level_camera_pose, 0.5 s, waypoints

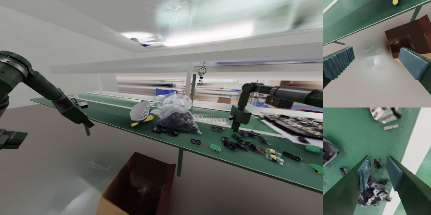R 512 332 551, 0 100 1, 31 -1 95, 29. L -375 203 408, -2 82 57, 79 36 -50, 86. Base. Camera 351, 0 31 95, 100 -1 0
R628583388500600501531499595029 L406551352498582557579536450086 B500500500

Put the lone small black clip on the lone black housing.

R628585388500600501515499599028
